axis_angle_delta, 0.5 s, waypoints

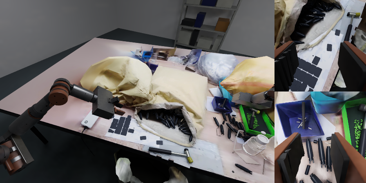R 700 -658 161, 55 -24 -80, -41 -91 -1, 30. L 582 69 244, 15 -73 -66, -98 -20 0, 41. Base. Camera 152 -2 751, 74 -2 -67, -1 -100 1

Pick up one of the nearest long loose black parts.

right position: -11.9 10.2 -10.0; rotation: 0.29 0.87 0.41 10.4; gripper: 2.7
left position: 0.0 0.0 0.0; rotation: -0.71 0.16 0.68 0.1; gripper: 4.0
base: 0.0 0.0 0.0
